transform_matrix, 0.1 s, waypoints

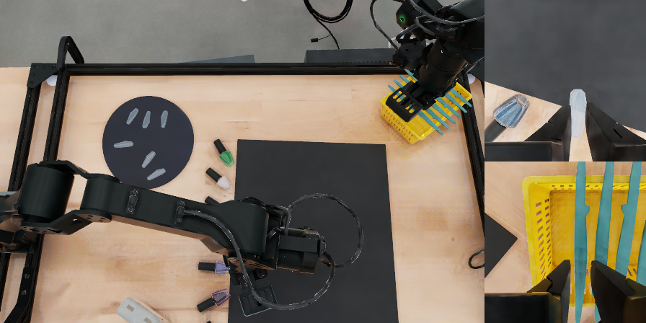R 243 -301 89, -3 -2 -100, 65 -76 0, 13. L -55 36 50, 0 2 -100, -95 -30 0, 8. Camera -192 23 887, 37 2 -93, 1 -100 -2
right matrix: 0.761 0.648 -0.029 0.243 0.647 -0.762 -0.020 -0.301 -0.035 -0.004 -0.999 0.089; gripper: 0.013
left matrix: 0.298 -0.954 -0.004 -0.055 -0.954 -0.298 0.023 0.036 -0.023 -0.003 -1.000 0.050; gripper: 0.008

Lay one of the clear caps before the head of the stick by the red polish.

right matrix: 0.759 0.650 -0.028 0.244 0.650 -0.760 -0.022 -0.302 -0.036 -0.002 -0.999 0.088; gripper: 0.012
left matrix: -0.011 -1.000 -0.004 -0.173 -1.000 0.010 0.025 0.046 -0.025 0.004 -1.000 0.046; gripper: 0.000
